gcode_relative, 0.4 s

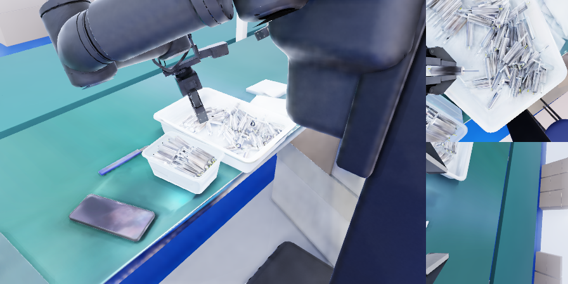R 360 -321 219, 79 23 -57, 28 -96 -1, 107. L 297 15 92, -37 -10 -92, -78 57 25, 14. Camera -250 588 571, 54 -61 -58, -75 -66 0

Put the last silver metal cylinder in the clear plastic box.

T2 G91 G1 X-21.5 Y32.6 Z14.2 A-5.7 B6.2 C13.2 S0.0
